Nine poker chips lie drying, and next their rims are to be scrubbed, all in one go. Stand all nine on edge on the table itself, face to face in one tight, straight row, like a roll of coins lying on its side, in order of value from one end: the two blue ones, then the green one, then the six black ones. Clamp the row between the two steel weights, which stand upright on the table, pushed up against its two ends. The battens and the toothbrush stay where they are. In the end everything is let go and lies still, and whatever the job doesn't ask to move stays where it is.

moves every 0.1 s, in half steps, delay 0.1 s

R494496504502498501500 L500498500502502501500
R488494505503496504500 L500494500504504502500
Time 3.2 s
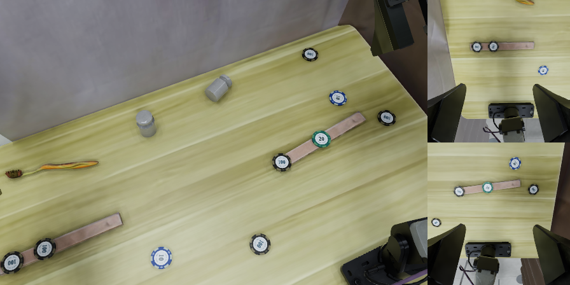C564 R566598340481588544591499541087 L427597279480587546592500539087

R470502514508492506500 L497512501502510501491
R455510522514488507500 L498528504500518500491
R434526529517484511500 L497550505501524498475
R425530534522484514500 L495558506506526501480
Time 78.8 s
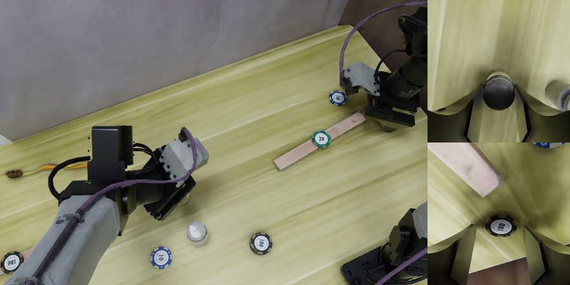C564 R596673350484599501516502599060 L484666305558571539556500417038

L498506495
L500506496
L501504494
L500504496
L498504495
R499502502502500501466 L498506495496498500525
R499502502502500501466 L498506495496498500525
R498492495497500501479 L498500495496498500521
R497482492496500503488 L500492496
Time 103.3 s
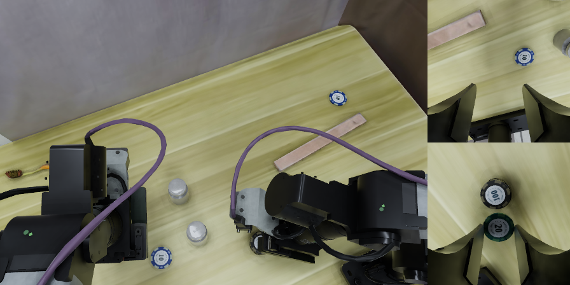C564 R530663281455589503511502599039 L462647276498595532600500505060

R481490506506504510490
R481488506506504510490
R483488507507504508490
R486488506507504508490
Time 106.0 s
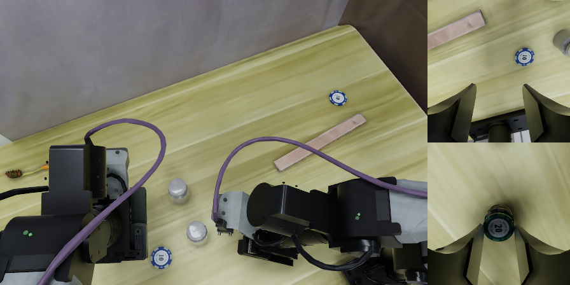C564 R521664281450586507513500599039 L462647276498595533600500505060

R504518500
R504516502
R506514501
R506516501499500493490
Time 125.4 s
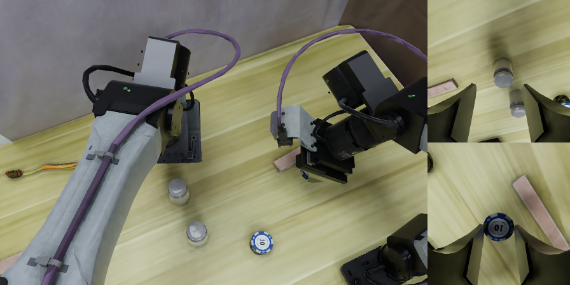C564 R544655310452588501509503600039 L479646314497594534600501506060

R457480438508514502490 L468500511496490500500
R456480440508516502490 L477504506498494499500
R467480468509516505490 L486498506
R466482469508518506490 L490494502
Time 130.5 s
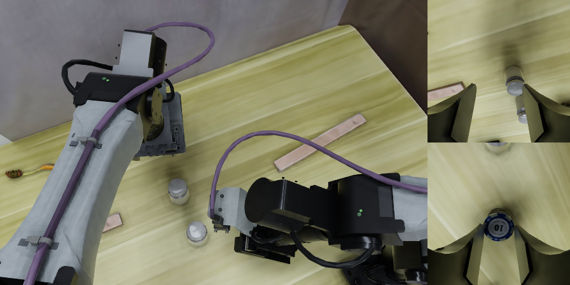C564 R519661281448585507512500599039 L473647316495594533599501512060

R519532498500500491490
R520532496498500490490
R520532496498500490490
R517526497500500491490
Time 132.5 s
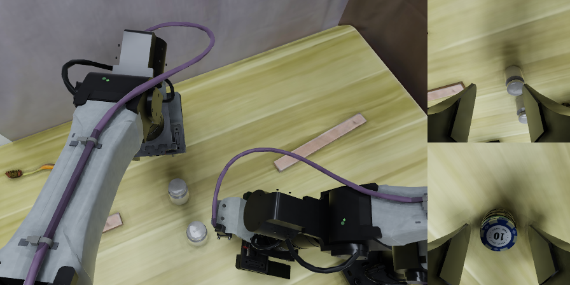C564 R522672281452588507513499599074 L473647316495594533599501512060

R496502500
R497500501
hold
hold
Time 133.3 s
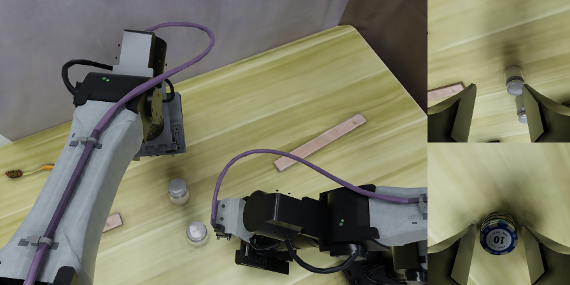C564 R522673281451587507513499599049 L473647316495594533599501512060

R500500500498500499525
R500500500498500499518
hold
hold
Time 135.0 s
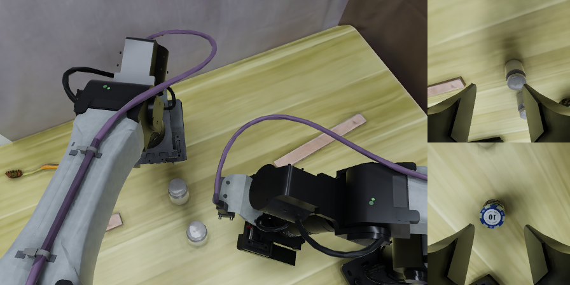C564 R523656285452587510522500598064 L474647312496595532599501510060

R550464552501536498500 L529468508537508503500
R550470552501536498500 L534468513544506502500
R553470556503536499500 L538474513548506502500
R545470552503532499500 L536476509541506503500
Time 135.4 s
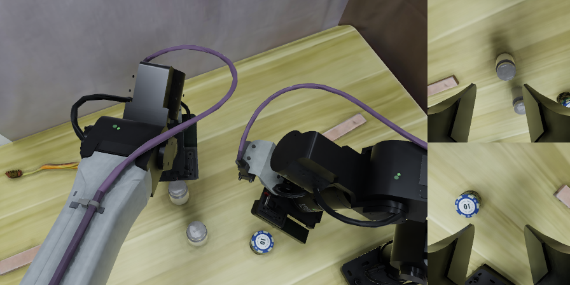C564 R531653294456588519541501591064 L480645307498590544600500503060

R546468555504532502500 L543466513549506500506
R549468558504534500500 L546464516555504498506
R545472552504530502500 L539472511546502498500
R545470552504530502500 L547466513549502496500
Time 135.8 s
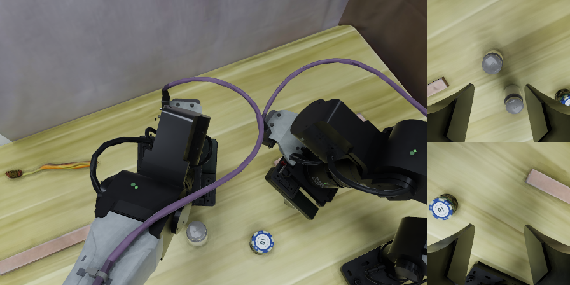C564 R538651303461588528559501581064 L487646301501583556600502496066

R550470557504530502500 L554466514555502494500
R541472548504524502500 L547470508547502495500
R534472539504520500500 L554466505549502491500
R530476533503518499500 L559464507555500489500
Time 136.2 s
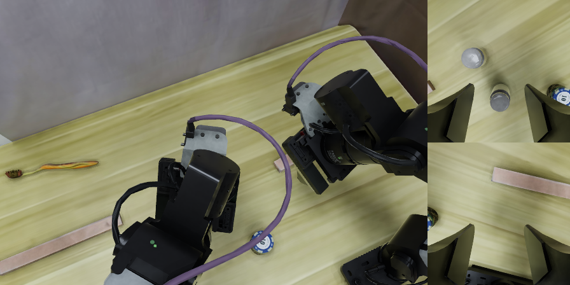C564 R545650312467588535573500568064 L494647296505573568599503489066

R526478529502516501500 L556470504548500489500
R525482526502512501500 L563470500544498489500
R518484518501506498500 L565468504543494486500
R516484517501504498500 L570472495541494485500
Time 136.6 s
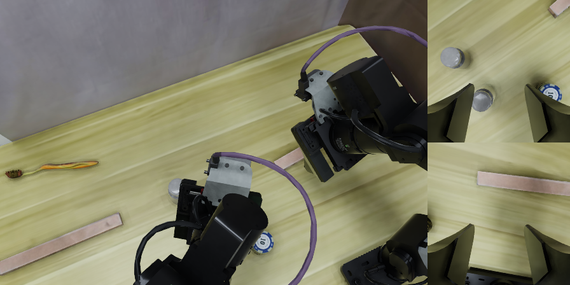C564 R549649316471587539579500561064 L503649291510563577598505483066

R510484512 L571484489534490486500
R505484507 L567490491528486485500
R501484503 L564498494521484486500
R500484500 L539498502515484488500
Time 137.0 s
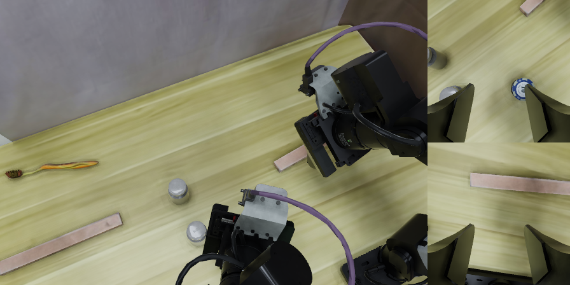C564 R550649318472588539581499559064 L514651285514555582598506479066

R500484500 L528502507515484488500
R500484500 L524504510516486486500
R500486500 L528512507513488487500
R501492498 L526512506513490488500
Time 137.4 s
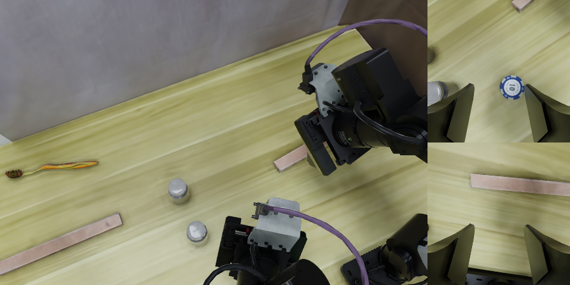C564 R550647318472587540580499559064 L518655282512553584598506482066

R502496496 L524502510513490488500
L519498512513492488500
L513500513512492490500
L511502514512492490500
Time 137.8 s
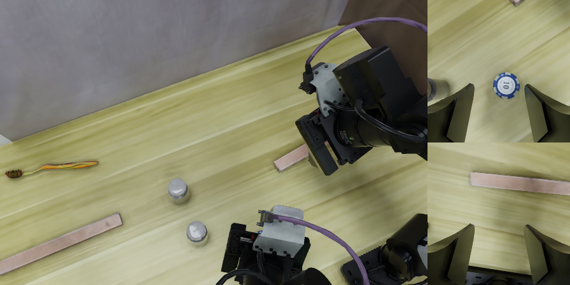C564 R550647318472588539580498560064 L520658282512553584598505483066

L511504514509494491500
L512504513509494491500
L512498513510494489500
L512494513510494489500
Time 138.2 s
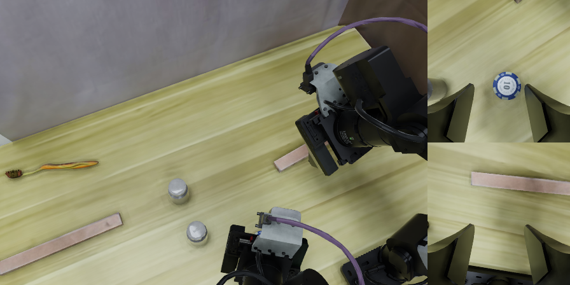C564 R550647318472588539580499560064 L520661282511553584599505484066

L512488513509494491500
L512486513511494492500
L510488512511494492500
L510488512508496493500
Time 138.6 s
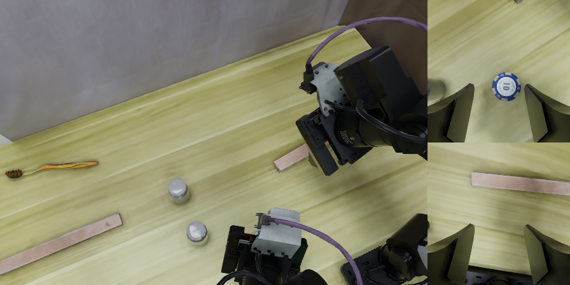C564 R550647318472588539580499560064 L520661282511551585599504485066

L506490510505496494500
L502494505
hold
hold
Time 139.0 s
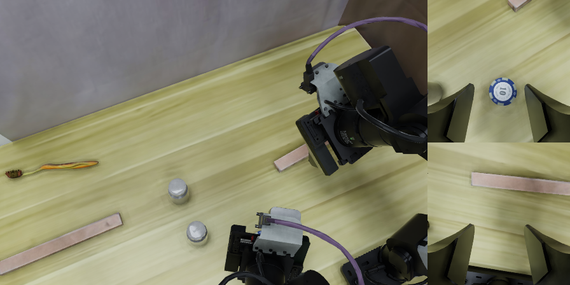C564 R550647318472588539580499560064 L522660283511548587599501486066

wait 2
L504510497
L506520496
L507532495
L508536493
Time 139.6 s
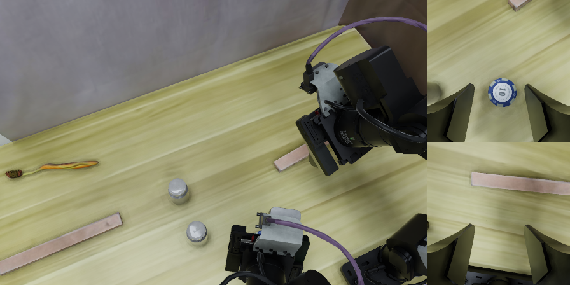C564 R550647318472588539580499560064 L522661283511548587599502487066

L505532494
L504526496
L505520498
L504518497
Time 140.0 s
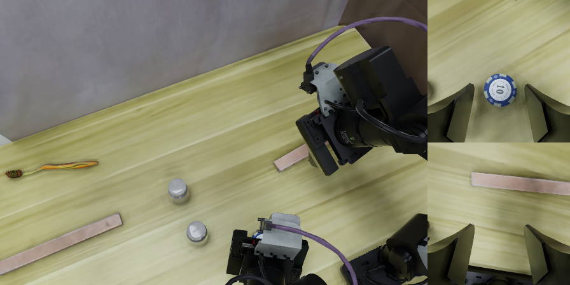C564 R550647318472588539580499560064 L522667283510549587599502487066

L504518497
L501516498
L501516498
L500518496
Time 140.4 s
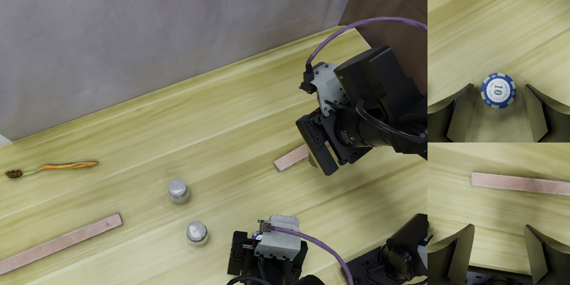C564 R550647318472588539580499560064 L523669283511548587599501487066

L499514497
L499510497
L499504497
L498506495
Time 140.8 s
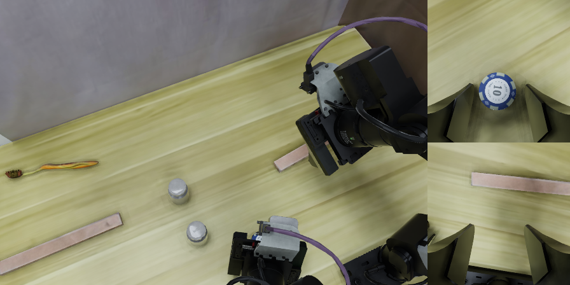C564 R550647318472588539580499560064 L523670283511548587599501487066

L496506494
L496506494
L496506496
L497504496
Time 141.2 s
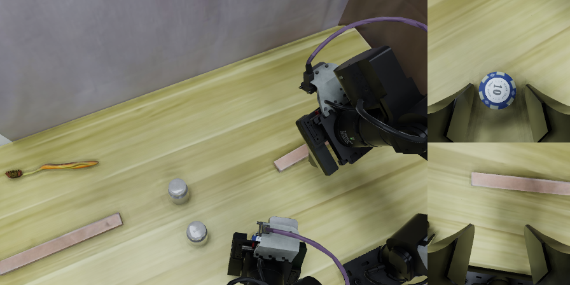C564 R550647318472588539580499560064 L523671283511548587599501487066

L497504496
L497504496
L496504498
L498504499
L498504499
L498504499
L498504499
L498504499
L498504499
L497504496
L497506496
L497506496
L497508496
L497508496
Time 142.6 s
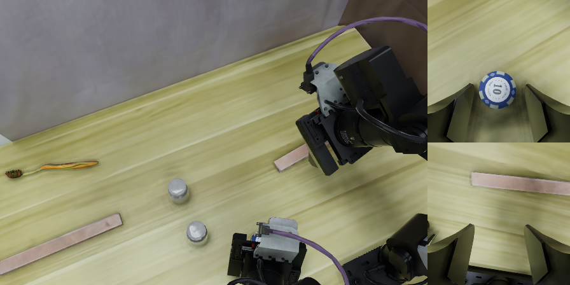C564 R550647318472588539580499560064 L523671283511548587599500487066

L497508496
L497508496
L496508496
L496508496
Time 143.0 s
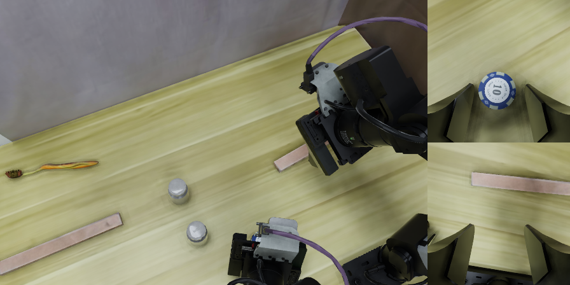C564 R550647318472588539580499560064 L523671283511547587599500487066

L496508496
L497508496
L497508496
L497506496
L497506496
L497506496
L497506496
L497506496
L499504497
L499504497
L499504497
L499504497
L499504497
L499504497
L499504497
L499504497
L499504497
L498506495
L498506495
L498508495
L498508495
L498508495
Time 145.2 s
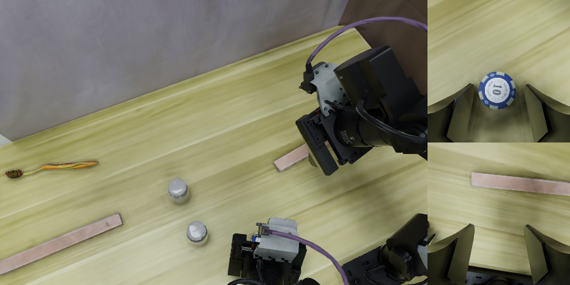C564 R550647318472587539580499560064 L523671283511547588599500488066

L498508495
L498508495
L496508494
L498508495
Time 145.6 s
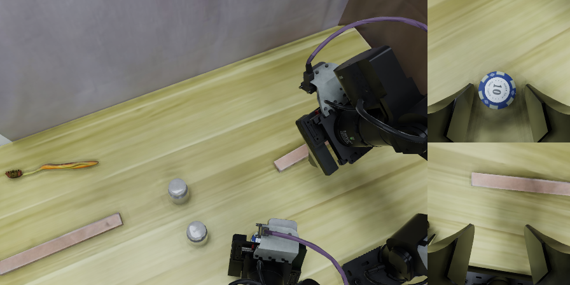C564 R550647318472587539580499560064 L523671283511546588599500488066

L497508496
L497508496
L496508496
L498508495
L498508495
L498508495
L497508496
L497508496
L497506496
L497506496
L497506496498502504460
L497506496498502504460
L497506496498502504470
L497506496496502503481
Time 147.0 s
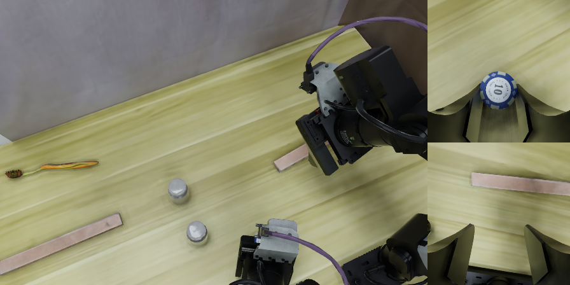C564 R550647318472587539580499560064 L523671283510546588599500488040

L497506496496502503481
L497506496496502503481
L497496496
L497486496
L497466496
L499446497
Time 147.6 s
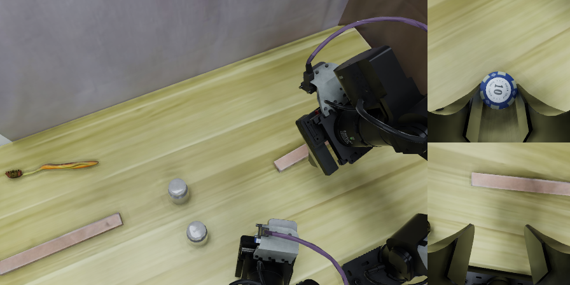C564 R550647318472587539580499560064 L523671282511547588599500488040

L496428507493496501490
L499412520488488496490
L499404533482480491490
L496398547480470486490
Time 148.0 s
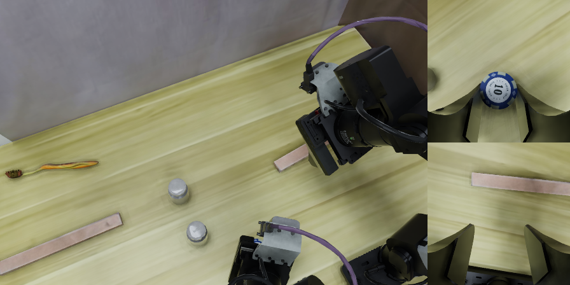C564 R550647318472587539580499560064 L520669279507560580598510484040

L491406549479466483490
L484416546477466484490
L482426545477468484490
L483432547475468483490
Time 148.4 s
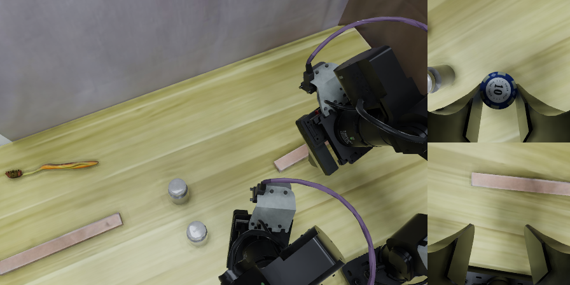C564 R550647318472587539580499560064 L516661283496574567600508496040

L485442548475468483490
L485444548475470483490
L486444549478470482490
L485444551478470482490
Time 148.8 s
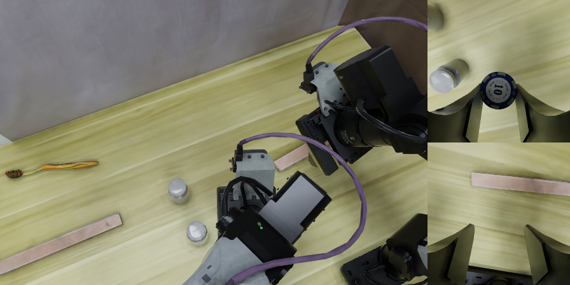C564 R550647318472587539580499560064 L511659287489587548599507509040

L485446553480470481490
L483448552480472481490
L481452551480472481490
L481454551479472480490
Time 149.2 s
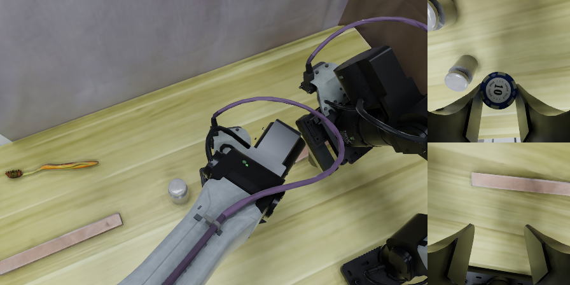C564 R550647318472587539580499560064 L506656291488595527597506522040

L481458551480474481490
L484460546484476483490
L488462541489480486490
L491462536493484487490
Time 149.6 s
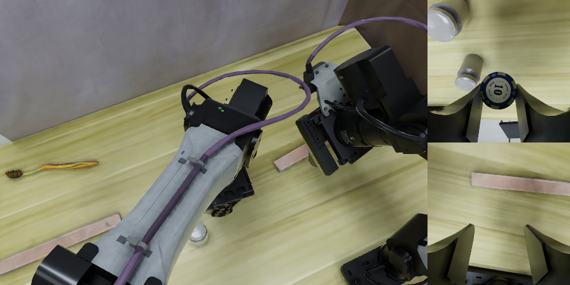C564 R550647318472587539580499560064 L502655295491599508594506533040

L493464537497486487490
L490466538499486488490
L489470539503488490490
L488474541504488493490
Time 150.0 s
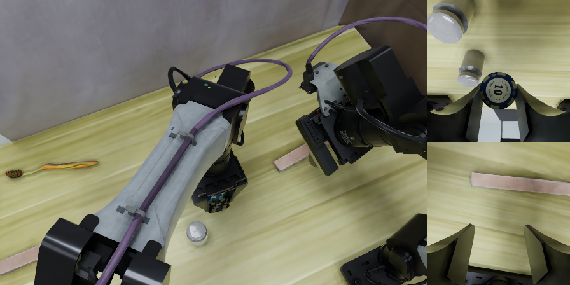C564 R550647318472587539580499560064 L500655296496600496592505539040

L493474537507492495490
L495472536513496496490
L497470532515496496490
L496470534517498497490
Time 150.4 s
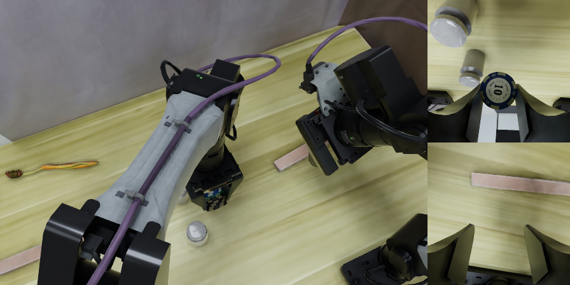C564 R550647318472587539580499560064 L500655297498600491591505542040

L496470534517498497490
L495470536519498498490
L495472531516498499490
L497478523513498500490
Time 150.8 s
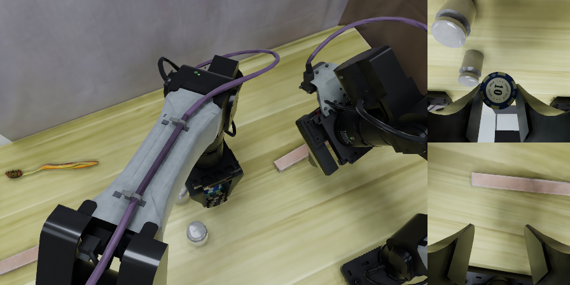C564 R550647318472587539580499560064 L500654298499600493590504543040

L498484517511500501490
L497488510509500500490
L498490508508500502490
L498490508506500501490
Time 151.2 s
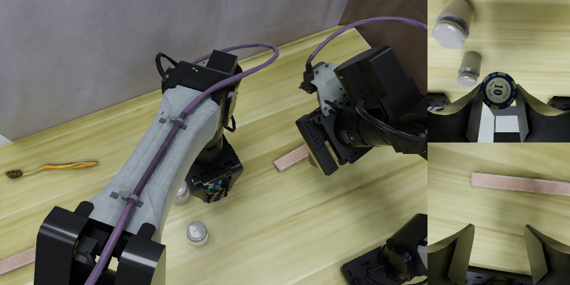C564 R550647318472587539580499560064 L500652300500600495590502543040

L498492508506500501490
L499496506
L500500504
L500500504
